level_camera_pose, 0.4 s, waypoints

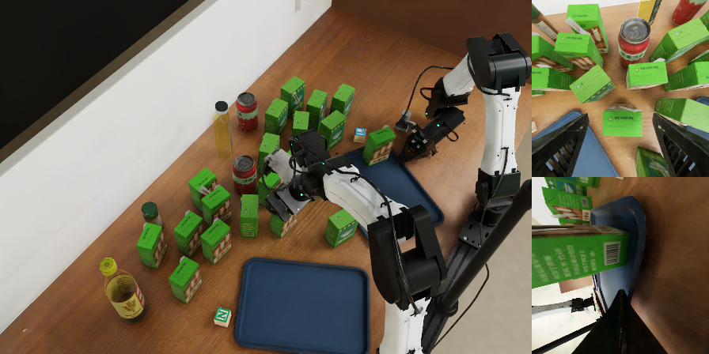R 371 1080 821, -75 48 -47, 40 88 26, 0. L 39 966 627, -41 86 32, 65 2 76, 88. Camera 1101, 0 82 58, 100 0 0
R593770455425548453540588526000 L510742407459586532565502576088

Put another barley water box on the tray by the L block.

R595772454430553452544585529000 L511740406461586534566501575089
